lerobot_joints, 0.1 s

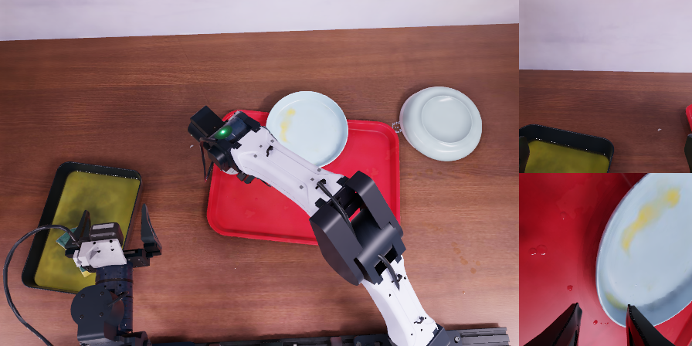R joints 42 132 108 -64 34 7, 399 -9 70, 39 -39 -83, 46 -70 55, 27. L joints 5 0 1 -5 0 0, 244 268 181, 99 8 -7, 8 -100 -1, 96. Camera 29 28 902, 37 -1 -93, -4 -100 0
{"right_j1.pos": 41.6, "right_j2.pos": 132.4, "right_j3.pos": 108.5, "right_j4.pos": -64.2, "right_j5.pos": 33.7, "right_j6.pos": 7.1, "right_grip.pos": 28, "left_j1.pos": 4.6, "left_j2.pos": 0.4, "left_j3.pos": 0.9, "left_j4.pos": -4.8, "left_j5.pos": 0.2, "left_j6.pos": 0.0, "left_grip.pos": 100}

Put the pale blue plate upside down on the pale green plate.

{"right_j1.pos": 41.5, "right_j2.pos": 134.7, "right_j3.pos": 110.4, "right_j4.pos": -64.3, "right_j5.pos": 32.9, "right_j6.pos": 7.1, "right_grip.pos": 27, "left_j1.pos": 4.6, "left_j2.pos": 0.4, "left_j3.pos": 0.9, "left_j4.pos": -4.8, "left_j5.pos": 0.2, "left_j6.pos": 0.0, "left_grip.pos": 100}
